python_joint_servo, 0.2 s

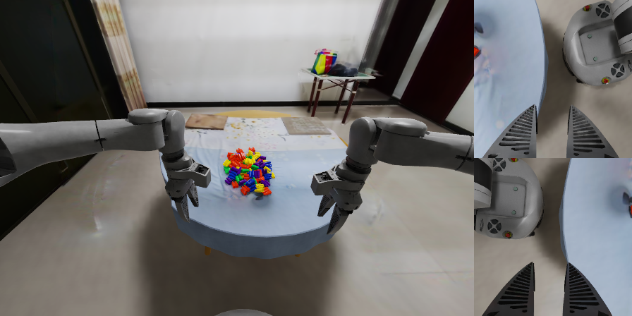R joints 20 -73 -82 -123 0 -45 78, 438 -270 118, 0 6 -100, 100 8 0, 60. L joints -30 55 92 -111 -1 40 -78, 484 189 119, -1 -5 -100, -96 27 0, 60. Base. Camera 48 25 663, 81 0 -58, 0 -100 0
right.servo_j([0.351, -1.272, -1.430, -2.151, -0.003, -0.790, 1.361])
right.gripper.move(0.060)
left.servo_j([-0.524, 0.966, 1.609, -1.937, -0.015, 0.693, -1.354])
left.gripper.move(0.060)
base.move(0.000, 0.000, 0.000)

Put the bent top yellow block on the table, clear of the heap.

left.gripper.move(0.059)
base.move(0.010, -0.001, 0.003)
